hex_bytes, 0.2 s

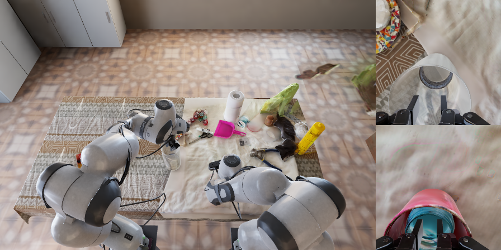R 163 1190 405, 0 100 0, 96 0 27, 21. L -111 1042 581, -1 100 0, 71 1 -71, 31. Camera 1253, -1 82 57, 100 2 0

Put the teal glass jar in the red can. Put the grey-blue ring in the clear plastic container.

7F38067F6800800800F28800800800800800800A7E
